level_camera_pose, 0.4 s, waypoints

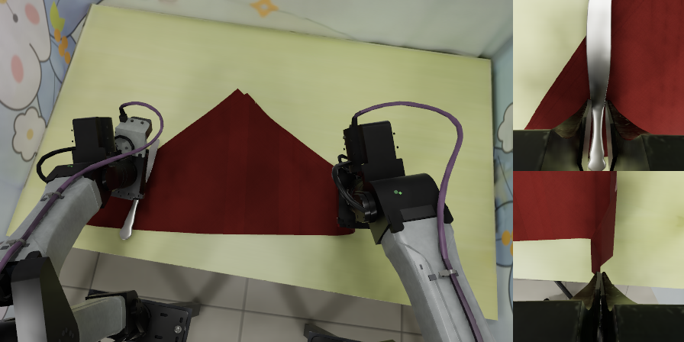R 169 664 136, 6 95 29, 100 -6 -3, 1. L -251 784 223, 10 91 39, 98 -2 -21, 15. Camera 802, 0 95 31, 100 0 0
R542666284506595529600494497001 L437696306510591539598498479015

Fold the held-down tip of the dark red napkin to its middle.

R532663285536590525593466490000 L437696305509592539598499479000
